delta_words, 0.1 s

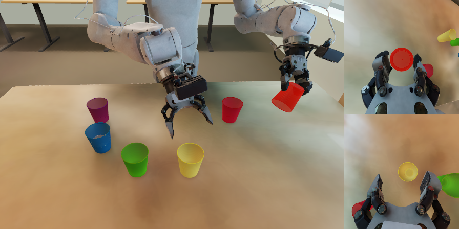R 55 363 389, 35 67 -66, -94 21 -28, 104. L 400 349 572, -12 69 -72, -94 -31 -14, 60. Camera 509, 0 62 78, 100 -1 0

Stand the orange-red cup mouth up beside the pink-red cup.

R left 8 up 14 away 15 tipaway 2 cw 2 tipright 13 close 1 L left 47 up 13 near 21 tipnear 2 cw 1 tipleft 13 close 14
